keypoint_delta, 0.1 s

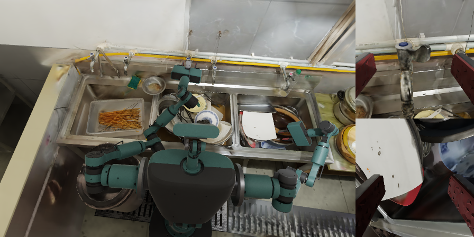R 685 1230 524, -53 81 24, 54 55 -64, 52. L 79 906 812, 18 35 92, 98 1 -20, 62. Camera 1464, 1 89 46, 100 -2 0

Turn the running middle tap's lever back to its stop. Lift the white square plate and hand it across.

R483526508502504496498499501 L504506525496501501505501499
